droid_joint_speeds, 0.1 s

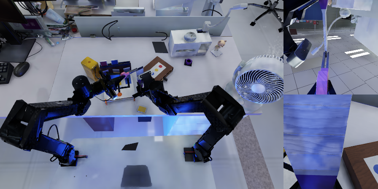R joints 42 94 36 38 13 5, 351 -35 101, 81 45 -38, 48 -88 -1, 32. L joints -23 85 30 57 38 177, 321 52 204, 49 -87 0, 87 48 -9, 10. Camera -121 -16 832, 48 -2 -88, -3 -100 1

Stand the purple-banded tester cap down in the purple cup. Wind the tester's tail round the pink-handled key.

[0.00, 0.00, 0.00, 0.00, 0.00, 0.00, 0.71, -0.12, 0.15, 0.15, 0.00, -0.12, 0.00, 1.00]
